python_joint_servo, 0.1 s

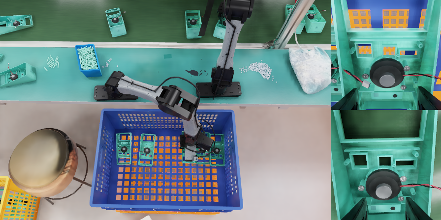R joints -11 118 84 -57 1 13, 373 -306 30, -1 -1 -100, -41 -91 1, 39. L joints -118 166 88 -14 -2 62, -169 -108 -277, 6 1 -100, 1 100 1, 58. Camera -547 -3 1057, 40 1 -92, -2 -100 -2
right.servo_j([-0.190, 2.067, 1.474, -0.987, 0.014, 0.233])
right.gripper.move(0.039)
left.servo_j([-2.055, 2.890, 1.532, -0.248, -0.043, 1.090])
left.gripper.move(0.058)

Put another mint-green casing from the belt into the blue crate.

right.servo_j([-0.189, 2.081, 1.483, -0.992, 0.010, 0.227])
right.gripper.move(0.041)
left.servo_j([-2.047, 2.897, 1.565, -0.256, -0.043, 1.098])
left.gripper.move(0.070)
